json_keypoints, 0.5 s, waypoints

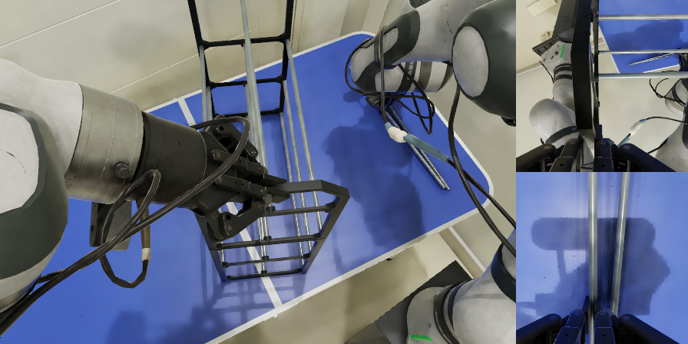R 465 -552 13, -1 -3 -100, -8 -100 3, 8. L 278 -64 494, -34 -67 -66, 88 -47 1, 12. Camera 143 47 918, 35 -23 -91, -55 -84 0
{"right": {"points": [466.9, -547.5, 133.3, 466.4, -537.5, 12.8, 464.0, -565.6, 13.8]}, "left": {"points": [319.7, 16.1, 572.7, 292.8, -72.0, 494.2, 264.1, -56.9, 493.8]}}

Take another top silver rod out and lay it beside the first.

{"right": {"points": [453.2, -537.0, 136.3, 454.5, -525.7, 16.4, 451.4, -545.7, 16.2]}, "left": {"points": [315.4, 16.0, 572.1, 281.5, -68.2, 493.0, 263.8, -58.7, 493.1]}}
